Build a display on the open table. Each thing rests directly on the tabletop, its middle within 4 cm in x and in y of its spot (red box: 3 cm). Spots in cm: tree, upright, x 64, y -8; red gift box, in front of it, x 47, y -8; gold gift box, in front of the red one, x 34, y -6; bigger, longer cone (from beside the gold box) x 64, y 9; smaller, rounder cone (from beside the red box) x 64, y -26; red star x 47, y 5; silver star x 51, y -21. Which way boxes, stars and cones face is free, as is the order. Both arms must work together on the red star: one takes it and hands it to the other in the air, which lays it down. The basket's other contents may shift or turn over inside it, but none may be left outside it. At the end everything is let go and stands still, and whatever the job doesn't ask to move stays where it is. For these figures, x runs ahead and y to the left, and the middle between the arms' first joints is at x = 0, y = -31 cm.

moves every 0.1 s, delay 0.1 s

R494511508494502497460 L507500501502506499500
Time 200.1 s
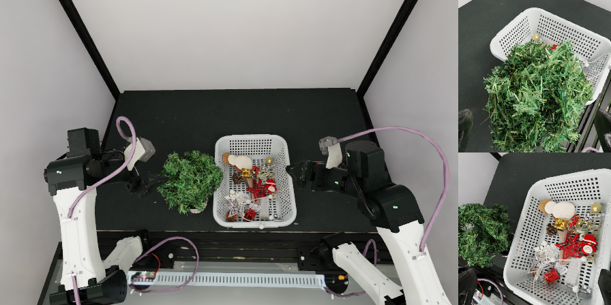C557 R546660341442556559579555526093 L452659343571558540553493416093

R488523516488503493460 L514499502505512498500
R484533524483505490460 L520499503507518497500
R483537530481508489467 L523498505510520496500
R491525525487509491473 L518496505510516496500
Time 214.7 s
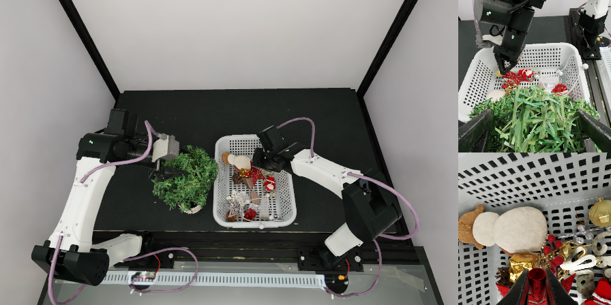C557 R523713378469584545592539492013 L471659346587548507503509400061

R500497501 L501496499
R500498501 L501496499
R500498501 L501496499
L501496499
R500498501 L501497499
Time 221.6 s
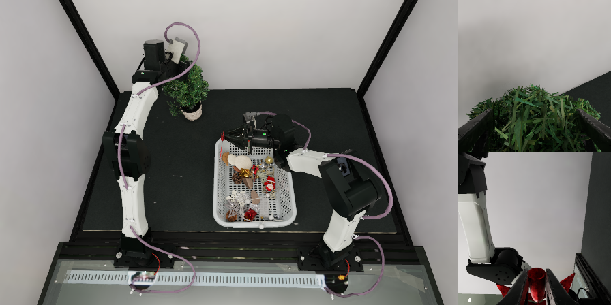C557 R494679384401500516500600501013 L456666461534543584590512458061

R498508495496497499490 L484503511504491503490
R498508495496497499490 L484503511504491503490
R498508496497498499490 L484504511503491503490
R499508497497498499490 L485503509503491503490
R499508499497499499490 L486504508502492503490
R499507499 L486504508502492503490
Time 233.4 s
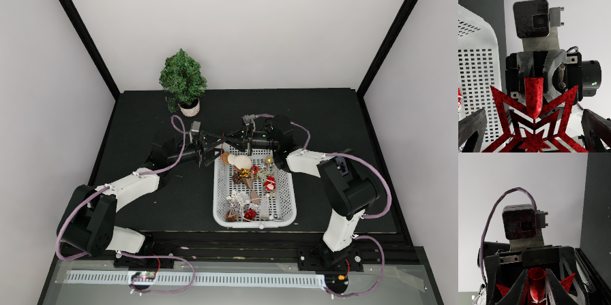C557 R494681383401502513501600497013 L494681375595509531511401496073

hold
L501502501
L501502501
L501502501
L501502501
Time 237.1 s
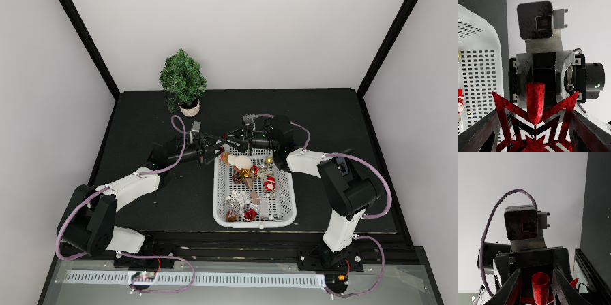C557 R494681383401502514501600497024 L494682375594511532513401497052

R532504489502498497500 L461498493501500503500
R526506485504495494500 L462505493500501507500
R519511482504492489500 L463512497498501512500
R515518479503491486500 L464511502498500515500
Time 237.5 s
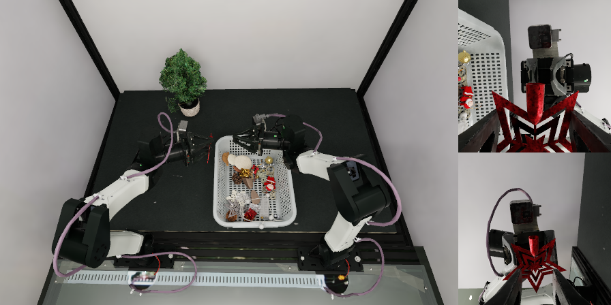C557 R503680381401503513503600500024 L482680375593514534516401497052

R512524480502491484500 L467509506500501517500
R511523481502491484500 L467511507499501519500
R510523481502491484500 L463519510498501521500
R511522479502490484500 L460526512495500524500
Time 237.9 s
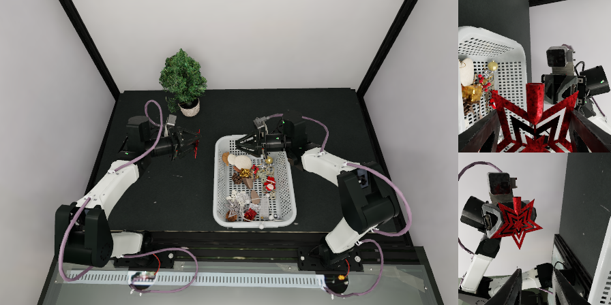C557 R505683376401516506516599505024 L472680380589527536531405495052

R509519482501492488500 L469526506495500518500
R510519480501492487500 L467525506495499520500
R510520478502491486500 L464524507495499521500
R510515482502493488500 L467518510497498518500
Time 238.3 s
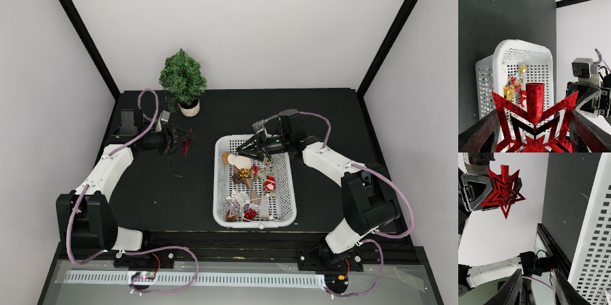C557 R506687372404528500528596509024 L464684384583544535548412497052

R510516481503492486500 L463520513497497520500
R510521478503491484500 L462524511496497521500
R508519479502491485500 L466520511497497519500
R507522477502490483500 L462521515497497520500
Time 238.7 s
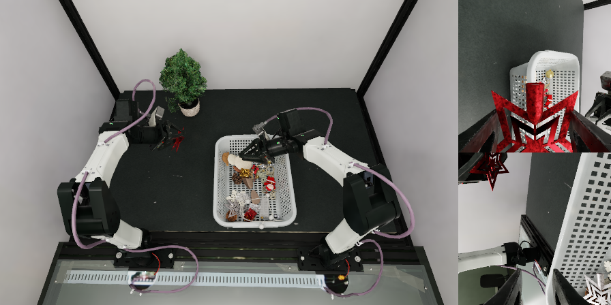C557 R508689369408539496538591515024 L455688390573558536563422499052

R507527475502489481500 L460524515497497522500
R506525479500491484500 L465519513497497519500
R505532477500490482500 L463522515497496521500
R505539475500489480500 L461524515497496523500
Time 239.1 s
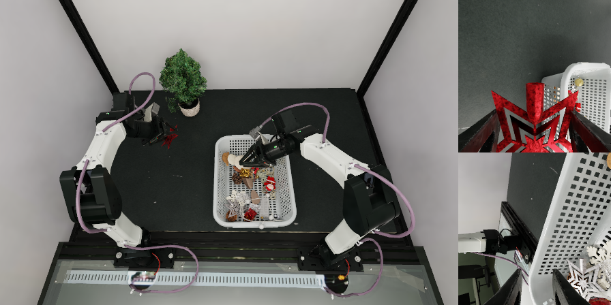C557 R509692364415552491549584524024 L446692395561571537576435500052

R504535479499491483500 L467520513498496518500
R501539478500492484500 L465524515498496518500
R499543479500493485500 L464526516498495518500
R496549476500492484500 L461527521498495519500
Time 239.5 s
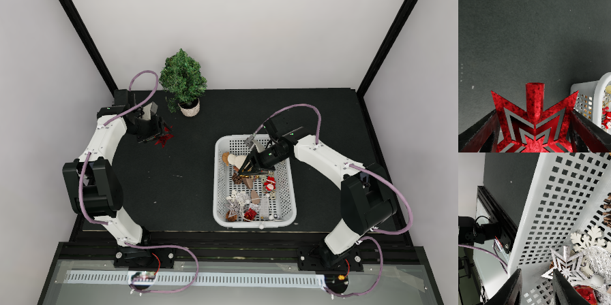C557 R508699359424564487558575531024 L439698400547580536586449502052

R493555476500492484500 L460531524498495520500
R492555480501493484500 L460533526499496521500
R493552484501494486500 L462532525500496520500
R497538491500497490500 L463532527501496521500
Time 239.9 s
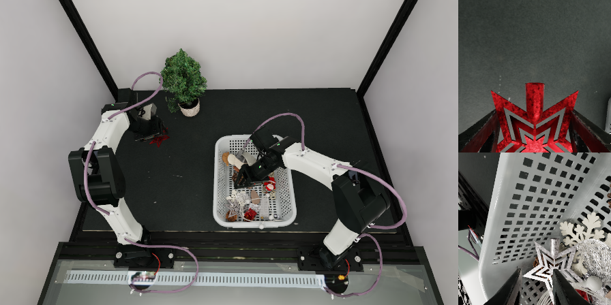C557 R504711352435574482564566539024 L431707406533588533593464505052

R501526496499499493500 L464531529502496521500
R504517499498501495500 L464532531503496521500
R505514497498501496500 L472522525503497516500
R505514496497501497500 L474524522503497515500
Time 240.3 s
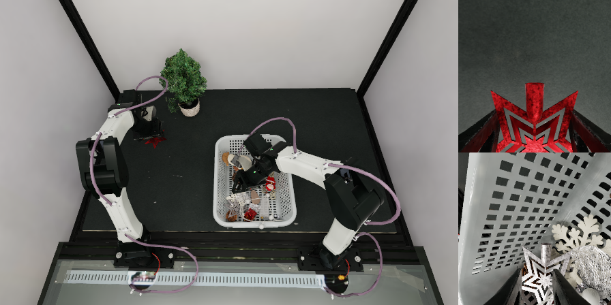C557 R502715351439577483566562542024 L423718412516593532598481506052

R505514495496500497500 L477525521503497514500
R505513494496500497500 L477527522503497514500
R505513494495500497500 L480526519503498512500
R505513494495500497500 L485522515503498509500
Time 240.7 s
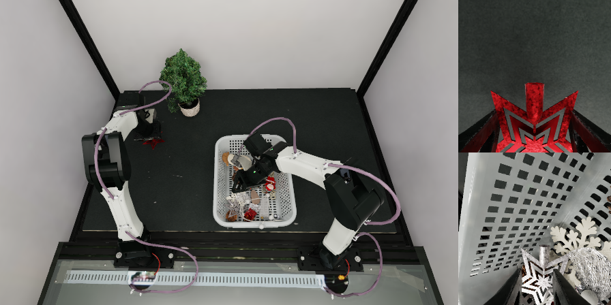C557 R502716351439577484566562542024 L418727416506595531599491507052

R505513494495500497500 L490516513504499506500
R505513494495500497500 L492514510503499504500
R505513494495500497500 L494516507502499503500
R505513494495500497500 L495517504501499503500
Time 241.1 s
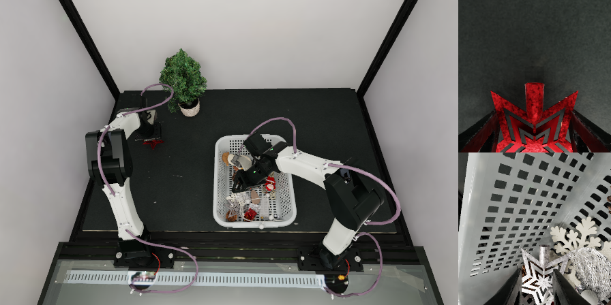C557 R502716351439577484567562542024 L417731420502594533600495507052

R505512494496500497500 L495516502
R504509494496500498500 L495515501
R503504496 L494511500501497502500
R502502498 L493508499501496502500
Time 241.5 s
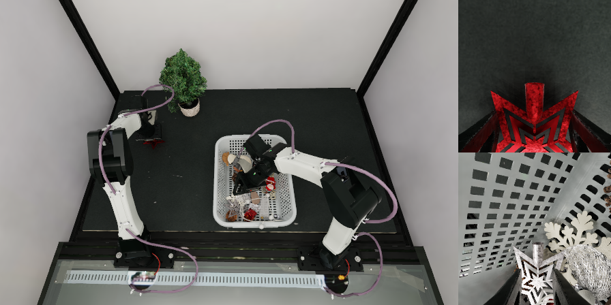C557 R503718350441578481568561541024 L416733422502594535600496506052

R501501498 L493507498500496502500
R501501498 L494507497500496502500
R502501498 L494507496499496502500
R501501498 L494507496499496501500
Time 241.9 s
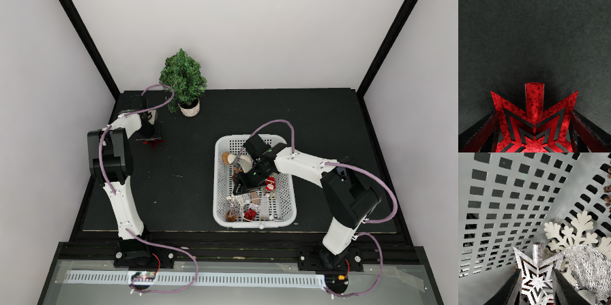C557 R503718350441578481568561541024 L416733422501593536600496507052

R501501498 L495507496499496501500
R501501498 L495507496499496501500
R501501498 L495507496499497501500
R501501498 L495507496499497501500
R501501498 L495507496499497501500
R501500498 L495507496499496501500
R501500498 L495507496499496501500
R501500498 L495507496499497501500
R501500498 L495507496499497501500
R501500498 L496507496499497501500
R495508496 L495507496499497501500
R490515495500500500500 L496507496499497501500
R490515496 L496507496499497501500
R485514497 L495507496499497501500
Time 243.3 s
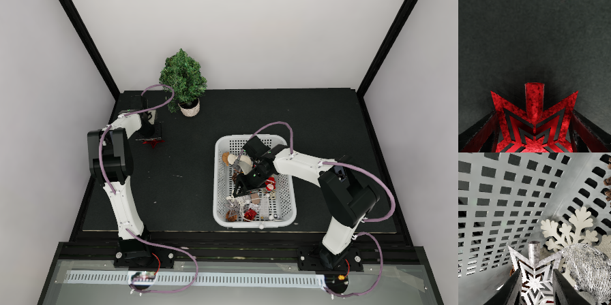C557 R503722349442579479569561539024 L416733422501593536600497507052

R484509501504501502500 L496507496499497501500
R484509503504501502500 L496507496499497501500
R485509503504501501500 L496507496499497501500
R488507505504501501500 L496507496499497501500
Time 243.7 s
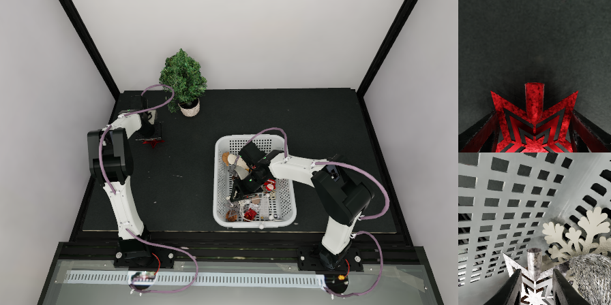C557 R500725347442578478568562539024 L416733422500593536600497507052

R489506505504501501500 L496507496499497501500
R490506504504501501500 L496506496
R490507503504501500500 L497504498
R490508502504501500500 L498502500
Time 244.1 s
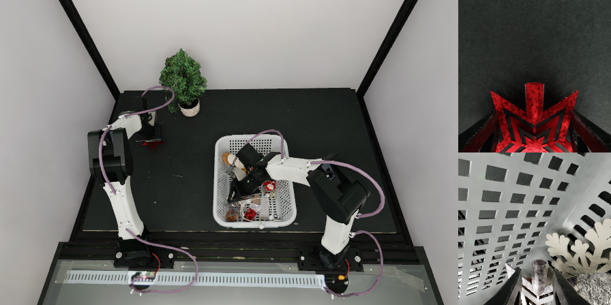C557 R498727347441578478568562539024 L415734421499594535600498508052

R492506503503501500500 L498501500
R494504504504501500500
R495501505504501500500
R496501505504501500500 L499502500
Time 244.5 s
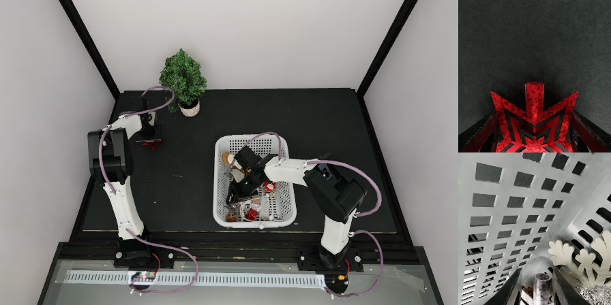C557 R497729346441578478568563539024 L415734421499593536600498509052

R496501505504501500500
R496501505504501500500
R496501504503501499500
R497501504503501499500
R497501504503501499500
R497500504504501499500
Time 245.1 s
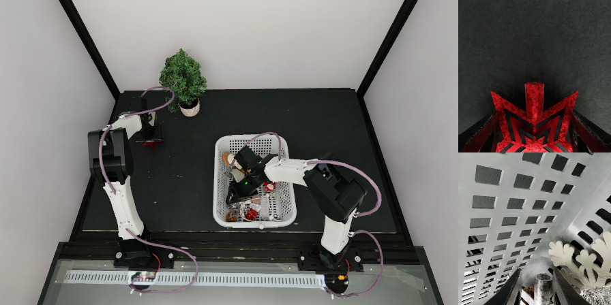C557 R497729346441577478568563539024 L415735421499594535600498509052

R497500504504501499500
R497500504504501499500
R497501504504501500500
R497500504504500500500
R497500504503500500500
R497500504503500500500
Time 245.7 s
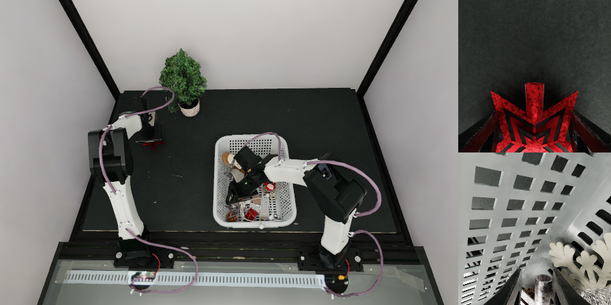C557 R496729346441578479568562539024 L415735421499594535600498509052

R497500504503500500500
R497500504503500500500
R497500504503500500493 L500499500500500500521
R497500504503500500493 L500499500500500500521
R497500504503500500488 L500499500500500500516
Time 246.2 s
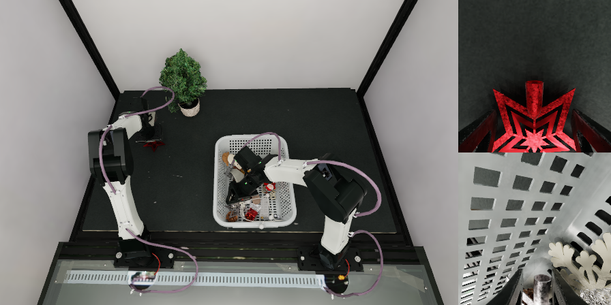C557 R496729347441578479568562539020 L415735421499594535600498509064

R497499503502500500490
R498499502502500500491
R498498502501500500492
R498498502501500500495
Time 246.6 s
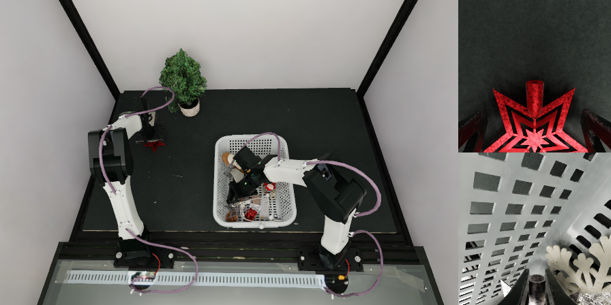C557 R496730347441578480568561540012 L415735421499594535600498509072

R498498502501500500495
R497490503499500506490
R495481504497500512490
R493473507496500517490 L500484502504500500500
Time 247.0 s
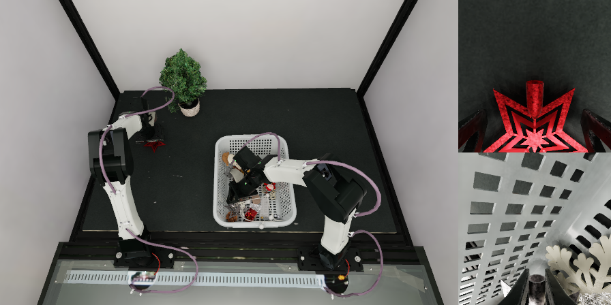C557 R496729347441578480568562540012 L415735421499594535600498509072

R492467508496500521490 L499469504508500500500
R493468508497500520490 L499464504509500500500
R493467505497499520490 L502451501511501501500
R493465505497499520490 L505441498512501501500
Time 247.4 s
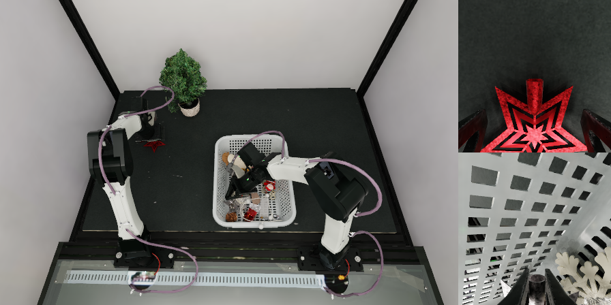C557 R495726349432570478560571537012 L415732421499593537600498509072

R494463506497499521490 L507437494512502501500
R494453512500500523490 L512439475507503500500
R493443516503500525490 L519446456501505500500
R492431520507500527490 L526452439496507500500
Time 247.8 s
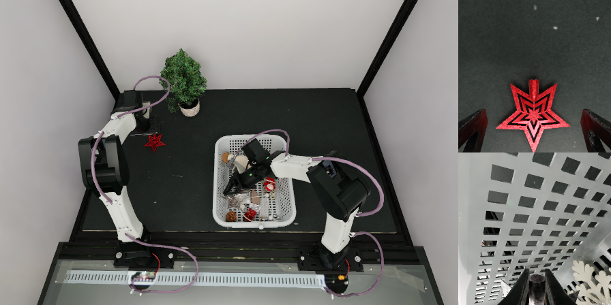C557 R493720352422559477550580534012 L415717419498588547600498509072

R491424522509500528490 L529454433493508499500
R493438516508499522490 L525462441493507499500
R495453510506498516490 L519472450493506500500
R496467505504498511490 L514484459493504500500
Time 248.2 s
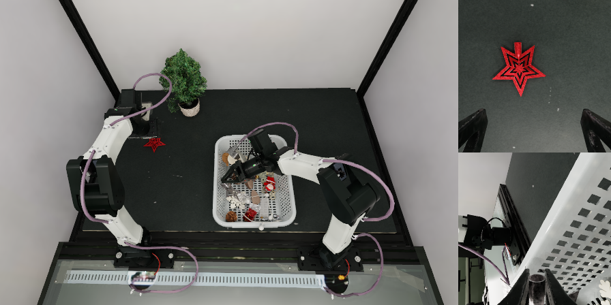C557 R492707357412545482536585538012 L423702404501589545600498503072

R499474503503498508490 L512491465493504500500
R499476502503499507490 L510492471495503500500
R499477502503499507490 L507491478497502500500
R500480500502498506490 L505492484
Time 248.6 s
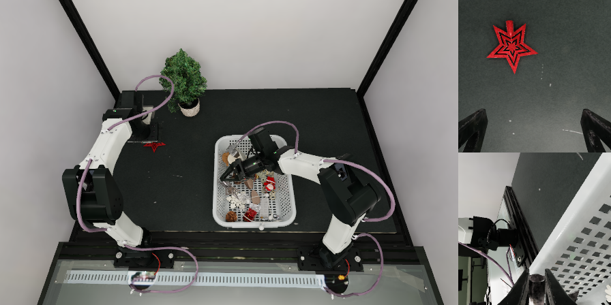C557 R491706358411543482534586538012 L426699396502592540600498500072

R501483499501498505490 L503494489
R502486498500498505490 L502495492
R502489496499498504490 L502495493
R503491495498498504490 L502495493
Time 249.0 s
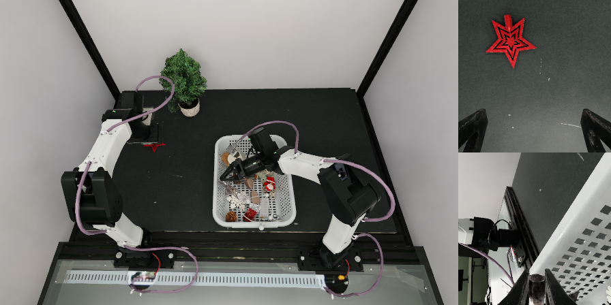C557 R491706358411542481533586538012 L426699395502592539600498500072

R503494494498498503490 L502494493
R504494495498498503490 L502495493
R504494495498498503490 L502495493
R504494496498498503490 L502494493
R504494496498498503490 L502495493
R503494496498498503490 L502495493
R503494496498498503490 L502495493
R504494496498498503490 L502494493
R504494496498498503490 L502495493
R504494496498499503490 L502495494
R503494496498499503490 L502496495
R504494496498499503490 L502496496
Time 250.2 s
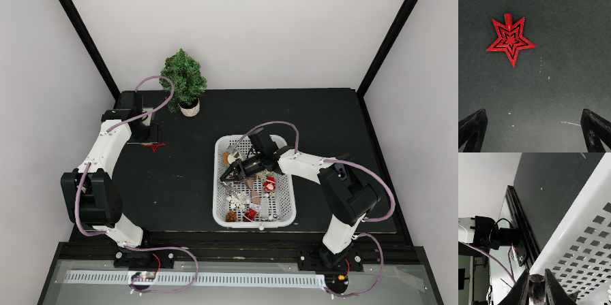C557 R491706357411542481533587537012 L426699394502592539600498500072

R503493497499498503490 L502496496
R503492498499498503490 L502496496
R503492498499498503490 L502497497
R503492498499499503490 L502497497
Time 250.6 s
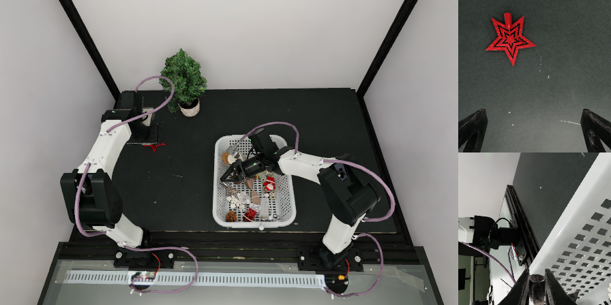C557 R491706357411542481533587537012 L426698394502592539600498500072

R503492498499499503490 L501497497
R503492498499498503490 L500498498
R503492498499498503490 L500499498
R503492498499499503490
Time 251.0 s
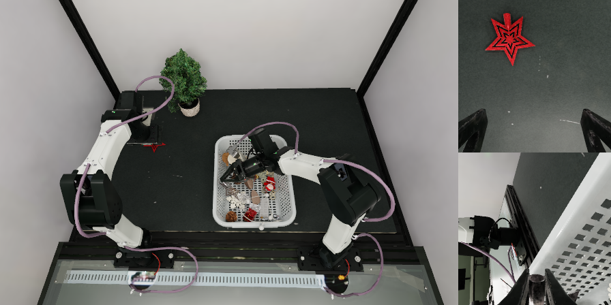C557 R491706357411542481533587537012 L426698394502592539600498500072

R503492498499498503490
R503492498499498503490
R503492498499499503490
R502492497499498503490
R503492497499498503490
R503492498499499503490
R503492498499499503490
R503492498499499503490
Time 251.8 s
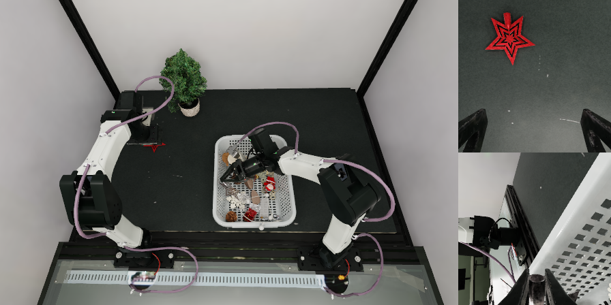C557 R491706357411542480533587537012 L426698393502592539600498500072

R503492498499498503490
R500480508499498503490
R496468518499499503490
R493458533501500502490
R493457544501502501490
R498471543501508497490
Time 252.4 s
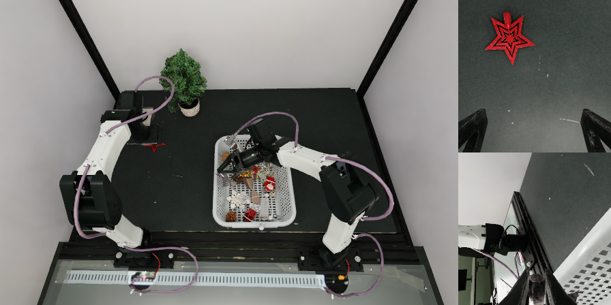C557 R489696364410540482531587539012 L426698393502592539600498500072

R502485538500514493490
R506495536501519491490
R506497543502523490490
R506495550505525490490
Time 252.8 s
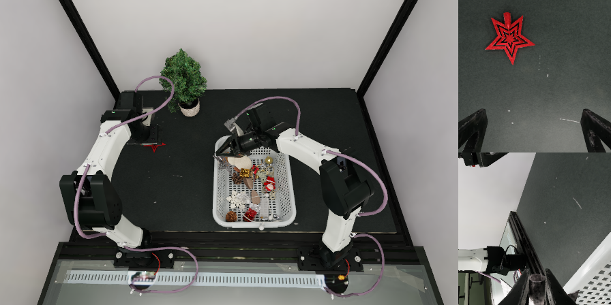C557 R488691375411544493539585536012 L426698393502592539600498500072

R505493555507526490490
R505495558508527490490
R506497559508527491490
R507497560508527491490
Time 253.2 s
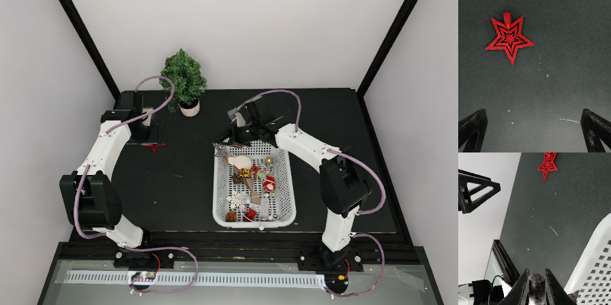C557 R489690387416553514554578530012 L426698393502592539600498500072

R507495561509528491490
R507492561510528491490
R508492560510528491490
R507496555510527491490
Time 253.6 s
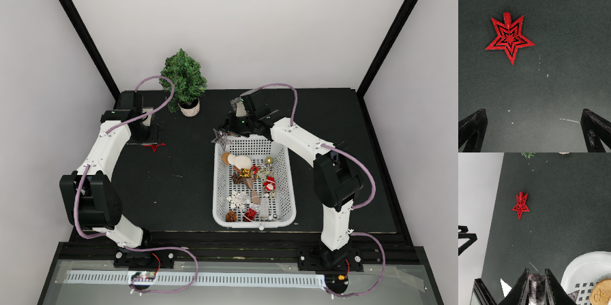C557 R490691403428559537568571520012 L426698393502592539600498500072

R506500551509527491490
R505509548507525491490
R503513549506523491490
R502521546504517492490
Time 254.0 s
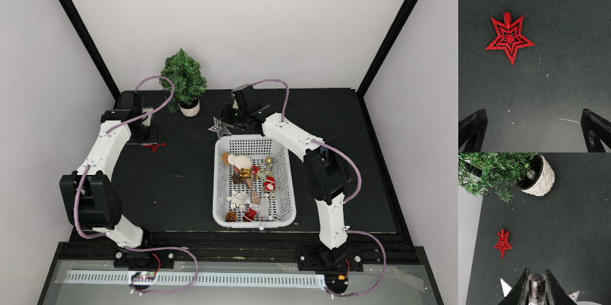C557 R490693416443561555577564509012 L426698393502592539600498500072

R501527541501512493490
R501530533499507494490
R500532529498505495490
R501533527498504496490
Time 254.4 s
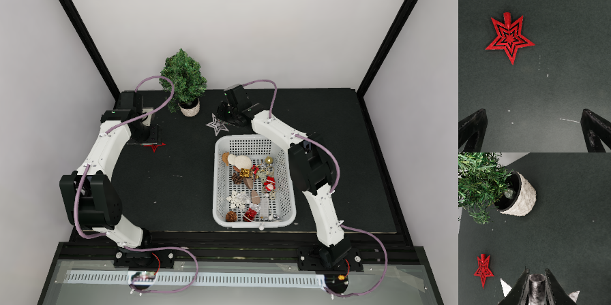C557 R488703427452565559581559502012 L426698393502592539600498500072

R500532525498503496490
R501534523497502495490
R502533521497502495490
R504530518496502494490
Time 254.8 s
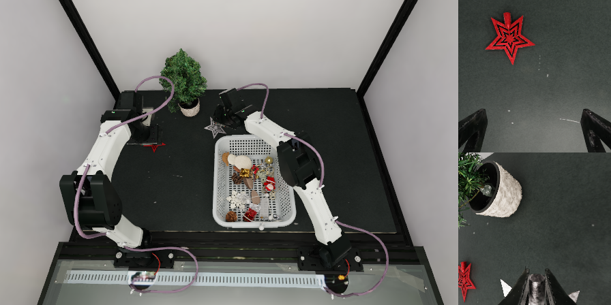C557 R484715432454569556583556499012 L426698393502592539600498500072

R506523513497502495490
R506518511497502495490
R507514508498502495490
R507511510499502496490
